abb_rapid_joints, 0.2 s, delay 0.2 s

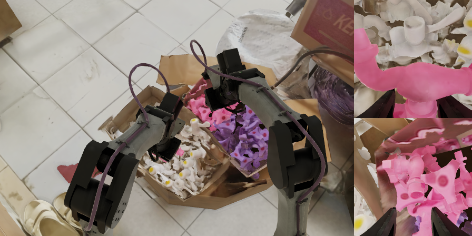R joints 14 125 95 -41 -10 -6, 468 -82 420, 26 24 -93, 38 -92 -13, 33. L joints -25 112 70 -47 1 5, 313 81 390, 2 -3 -100, -50 -86 1, 39. Camera 10 50 1299, 42 -2 -91, -2 -100 1
T_ROB_R: MoveAbsJ [13.8,125.4,95.1,-41.3,-10.0,-5.5], vmax, fine, tool0;
T_ROB_R: g_MoveTo 33.3;
T_ROB_L: MoveAbsJ [-25.2,111.9,70.0,-46.8,0.9,5.2], vmax, fine, tool0;
T_ROB_L: g_MoveTo 39.4;

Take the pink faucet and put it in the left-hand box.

T_ROB_R: MoveAbsJ [13.8,125.8,95.4,-41.9,-9.7,-5.5], vmax, fine, tool0;
T_ROB_R: g_MoveTo 33.6;
T_ROB_L: MoveAbsJ [-25.1,113.7,70.2,-47.2,0.2,5.3], vmax, fine, tool0;
T_ROB_L: g_MoveTo 0.0;
